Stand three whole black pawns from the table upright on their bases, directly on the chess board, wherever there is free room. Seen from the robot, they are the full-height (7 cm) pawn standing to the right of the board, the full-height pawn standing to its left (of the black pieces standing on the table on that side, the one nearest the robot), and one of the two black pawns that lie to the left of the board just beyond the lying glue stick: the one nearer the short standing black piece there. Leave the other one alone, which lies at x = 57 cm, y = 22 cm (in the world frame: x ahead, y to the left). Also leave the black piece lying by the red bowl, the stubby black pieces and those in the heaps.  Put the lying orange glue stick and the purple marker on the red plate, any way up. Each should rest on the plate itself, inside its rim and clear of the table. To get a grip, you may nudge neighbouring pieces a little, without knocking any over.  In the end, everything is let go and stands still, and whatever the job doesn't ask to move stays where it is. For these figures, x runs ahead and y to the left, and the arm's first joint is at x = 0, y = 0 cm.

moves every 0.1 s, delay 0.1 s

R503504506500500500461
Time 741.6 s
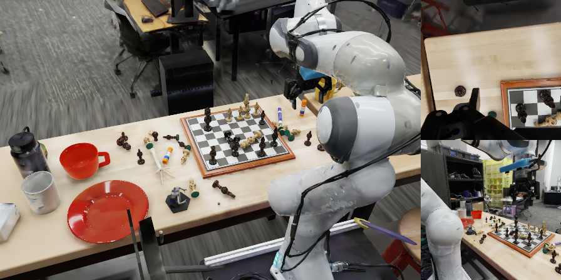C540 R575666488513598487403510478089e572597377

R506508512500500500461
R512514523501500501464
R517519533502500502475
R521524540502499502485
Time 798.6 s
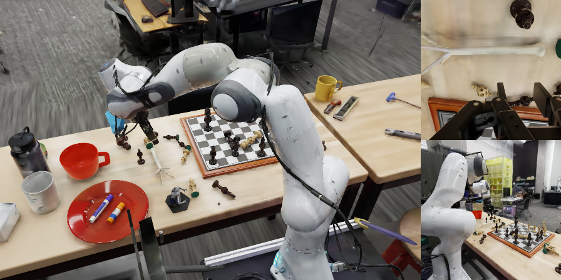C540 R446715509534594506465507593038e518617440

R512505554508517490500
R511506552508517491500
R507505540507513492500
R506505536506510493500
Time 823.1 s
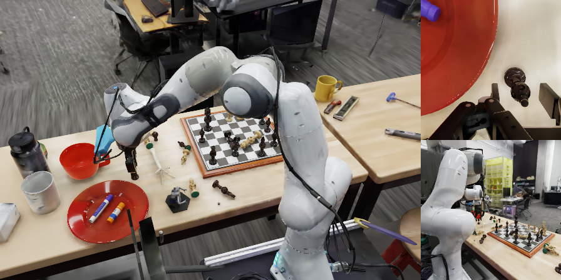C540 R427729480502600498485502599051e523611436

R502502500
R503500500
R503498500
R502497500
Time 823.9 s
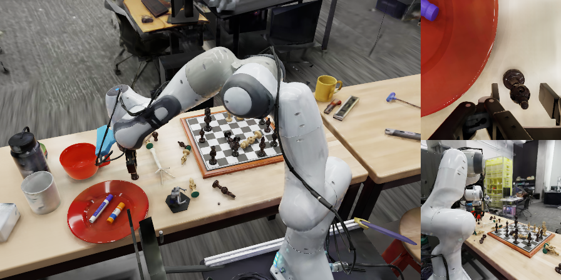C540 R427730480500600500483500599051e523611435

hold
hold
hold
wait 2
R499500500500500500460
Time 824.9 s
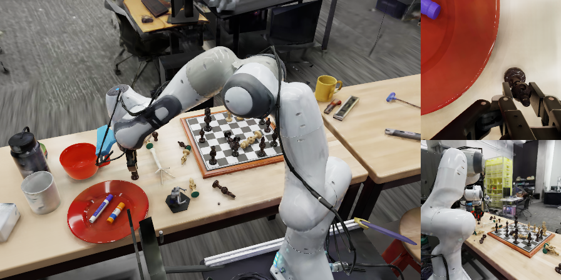C540 R427730480500600500483500599024e523610435

R500500501500500500480
R500500501500500500480
R500500501500500500480
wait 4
R500493501
R500485501
R505473503499499500490
R510463505499497500490
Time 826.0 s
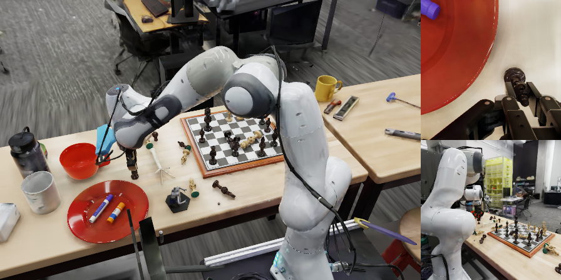C540 R427728480500600501483499599021e524610435

R522462509499493499490
R531464511498489499490
R539473512497486499490
R545481511497484499490
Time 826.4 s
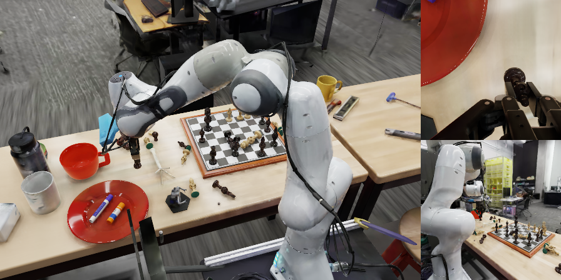C540 R431719485500600503476497597021e529606433

R548489510496483499490
R549494509496483499490
R548496509497483500490
R547497509497482500490
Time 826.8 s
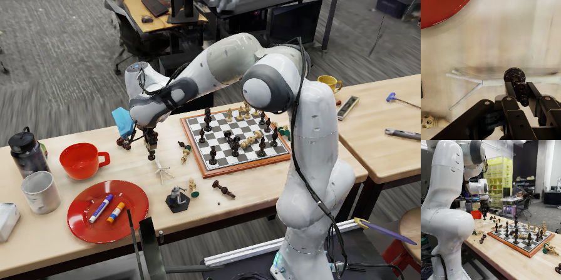C540 R446715492502600502458499591021e536602431

R545497510498482501490
R544498511498482502490
R543498512498482502490
R543498513498483502490
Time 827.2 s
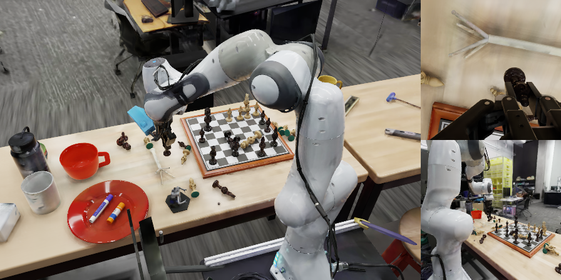C540 R459715498502600501442501582021e542599429

R543498514498483502490
R542498514499483503490
R542499514499482503490
R542500514499482503490
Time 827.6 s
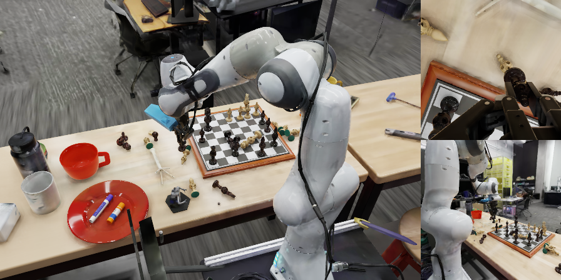C540 R473715504502600501429501570021e546597427

R541502513499482502490
R539504513499483502490
R527503507499488502490
R522506505499490502490
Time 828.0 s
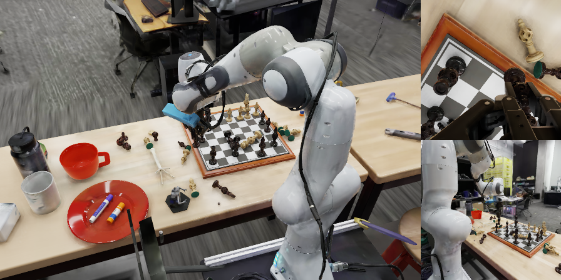C540 R484716509502600501419502559021e549596426

R517507504499492503490
R515508503499493503490
R513510503499496502490
R509511502499498502490
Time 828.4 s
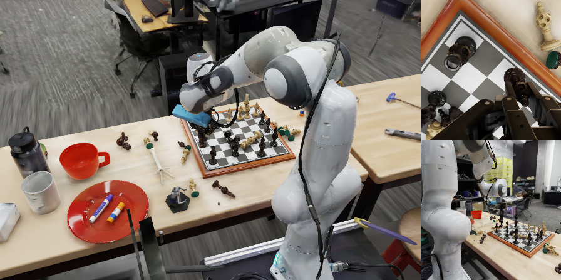C540 R491718512502600501414502552021e551596427

R505511500
R503512500
R501510500
R499511501
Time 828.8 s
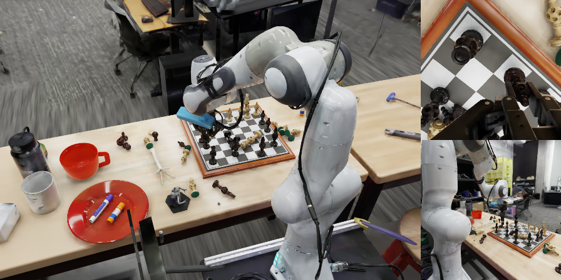C540 R493720512502600501414501551021e551596427

R498512501
R497513501
R497512501
R498510501
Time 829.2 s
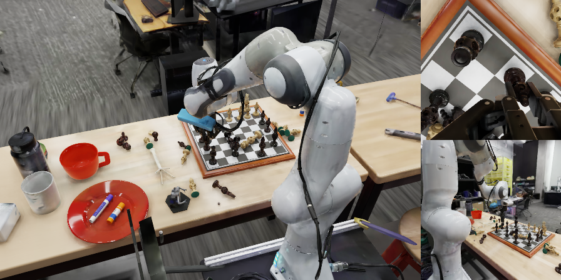C540 R493722512502600501414501551021e551596428

R498507501
R498505501
R498504501
R498504501
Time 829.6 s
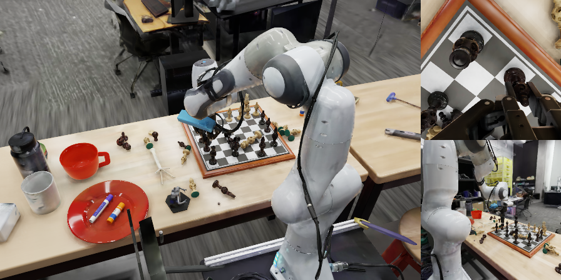C540 R493723512502600501414501551021e550597429

R498504501
R498504501
R498502500
R498501500
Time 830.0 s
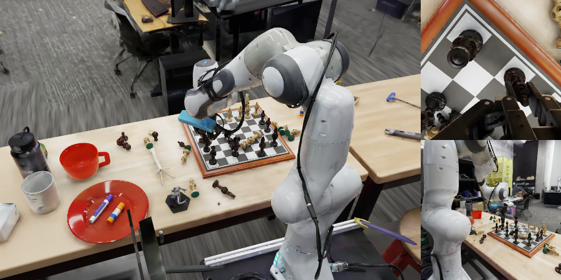C540 R493724512501600500414501551021e550597429

R498499500
R498499500
R498499500
hold
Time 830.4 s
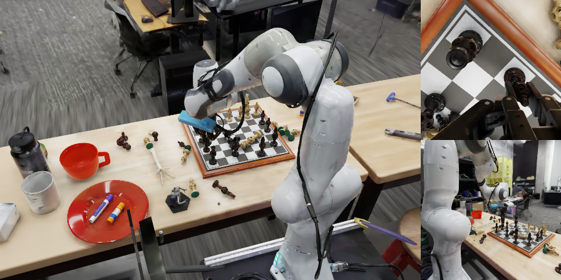C540 R493725512500600500414500551021e550597429

hold
hold
hold
R499499501500499500520
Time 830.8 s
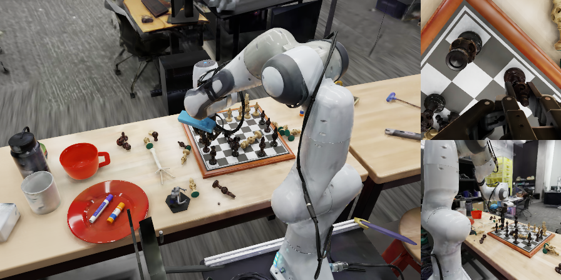C540 R492725512500600500414500551021e550597429

R499499500500499500520
R500499500500499500520
R500500500500500500511
hold
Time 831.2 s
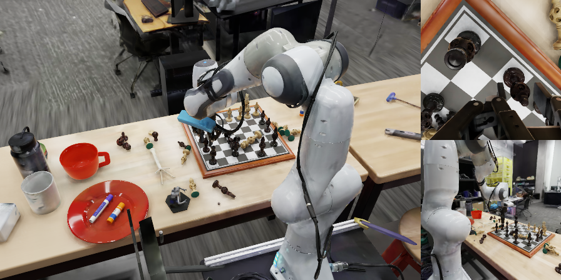C540 R492724512500600500414500550041e550597429

R501499500
R501493500
R501487500
R501476499
R502466497
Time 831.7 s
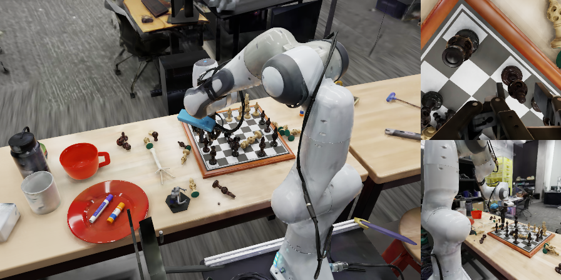C540 R492723513500600501414499550040e550597429

R503458495
R504454494
R505455493499500499540
R505459492499500499540
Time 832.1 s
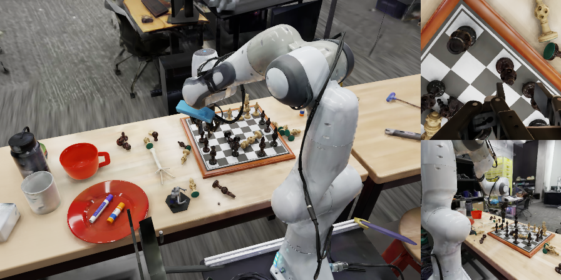C540 R491712514499600501414499550042e552595425

R505465492499500499540
R505469492498500499536
R505475493498500499527
R504478493498500499517
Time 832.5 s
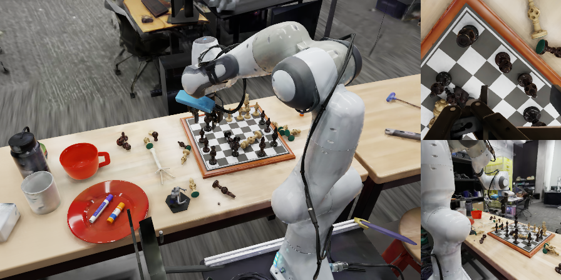C540 R491703514499600501414499550082e554594421

R505485494499500499507
R505490494
R505494493
R505496493
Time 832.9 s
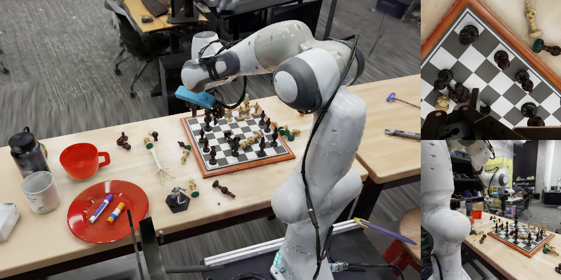C540 R491700514499600501414498550089e555594420

R505496493
R504496494
R503496496
R502498497
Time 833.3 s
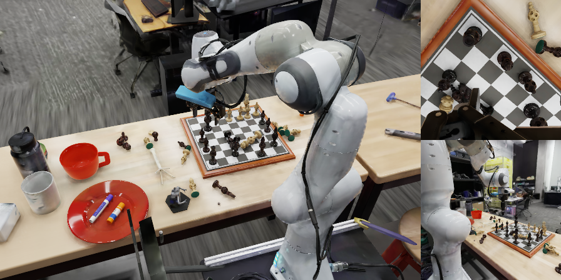C540 R492699513500600500414500550089e555594419

R501500498
R501502499
R501502499
R500502499
hold
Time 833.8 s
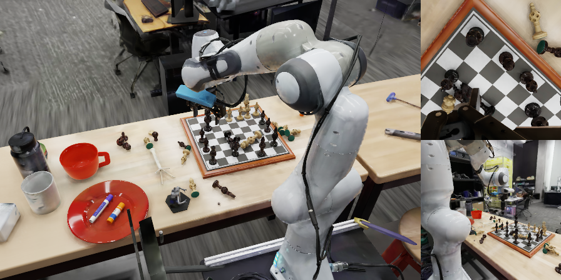C540 R492699512500600500414500550089e556594418

hold
hold
hold
hold
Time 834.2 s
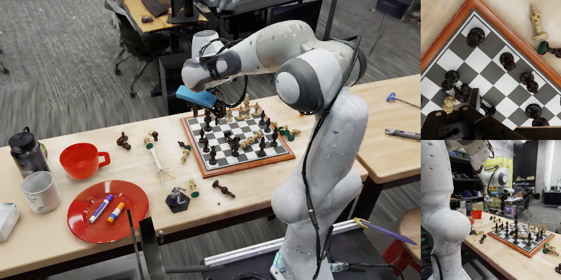C540 R492699512500600500413500550089e556594418

hold
hold
hold
hold
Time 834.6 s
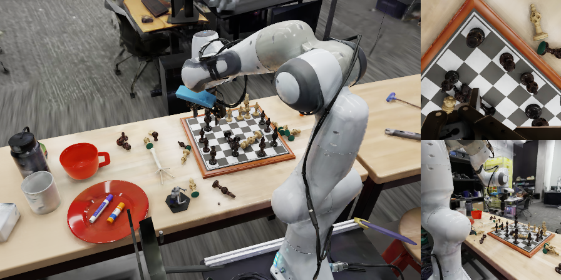C540 R492699512500600500413500550089e556594418

hold
hold
hold
hold
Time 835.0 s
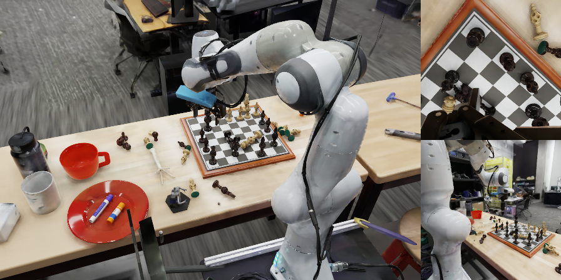C540 R492699512500600500413500550089e556593418

done
